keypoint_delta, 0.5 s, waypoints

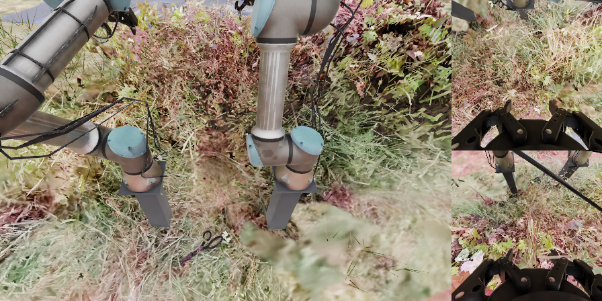R 121 363 1162, 1 100 0, -100 0 5, 87. L -391 338 917, 0 88 48, -100 1 -2, 88. Camera 1437, 1 74 68, 100 -1 0

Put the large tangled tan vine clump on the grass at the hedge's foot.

R498531499483500501517500499
